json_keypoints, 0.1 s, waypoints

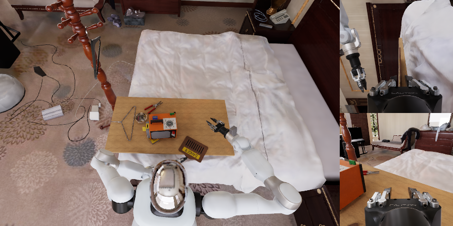R 584 -259 296, 74 58 -34, 62 -78 0, 41. L 339 -113 117, 50 -87 0, 0 0 -100, 21. Camera -92 1 1411, 54 3 -84, 8 -100 2
{"right": {"points": [495.6, -329.2, 337.1, 564.9, -235.0, 296.2, 603.0, -283.0, 296.1]}, "left": {"points": [279.6, -8.8, 117.4, 339.0, -113.1, 96.7, 339.2, -113.0, 137.8]}}

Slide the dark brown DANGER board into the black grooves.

{"right": {"points": [495.4, -329.5, 337.0, 564.4, -235.3, 296.1, 602.2, -282.3, 296.1]}, "left": {"points": [284.9, -16.1, 118.5, 343.8, -120.5, 96.8, 343.7, -120.9, 138.1]}}
